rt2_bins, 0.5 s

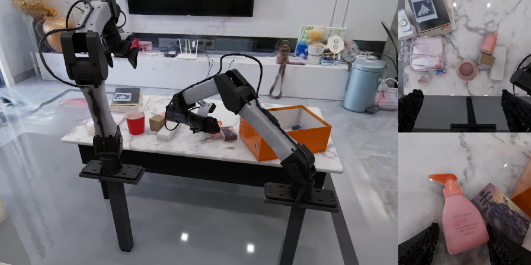R 341 15 26, 64 -50 -59, -45 -86 24, 56. L 273 357 305, 43 1 -90, 1 -100 -1, 94. Camera -706 -149 602, 85 18 -49, 21 -98 0

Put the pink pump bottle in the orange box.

0 128 128 128 128 128 129 105 128 128 128 128 128 128 0
